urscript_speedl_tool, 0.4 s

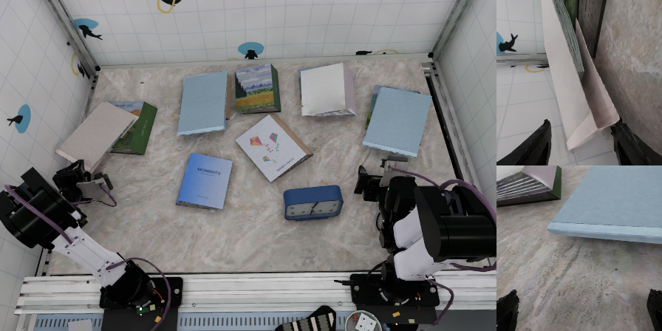R 305 901 474, 4 40 92, 99 8 -8, 92. L -516 898 503, -3 36 93, 9 93 -36, 45. Camera 943, -5 87 49, 100 5 0

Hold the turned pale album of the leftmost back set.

speedl(in_tool([0.000, 0.000, 0.000, 0.00, 0.00, 0.00]), a=5) # right
rq_move(0) # right
speedl(in_tool([0.002, 0.002, 0.063, 0.00, 0.00, -0.01]), a=5) # left
rq_move(128) # left
